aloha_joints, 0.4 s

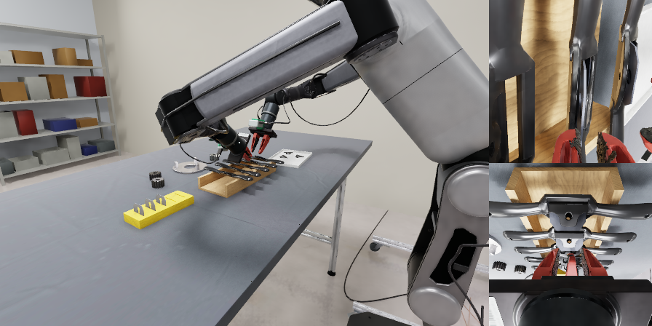R joints 20 132 -59 -12 -48 -15, 378 -127 91, 6 60 -80, -100 9 -1, 30. L joints -13 158 -81 6 34 -62, 378 -65 77, -7 -79 -61, -6 -61 79, 8. Camera -85 760 353, 48 -82 -30, -86 -51 0
[-0.235, 2.754, -1.407, 0.102, 0.601, -1.074, 0.09, 0.353, 2.300, -1.033, -0.214, -0.840, -0.268, 0.31]

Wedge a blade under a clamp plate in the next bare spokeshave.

[-0.357, 2.583, -1.297, 0.065, 0.790, -1.088, 0.20, 0.422, 2.212, -0.960, -0.278, -1.071, -0.016, 0.31]
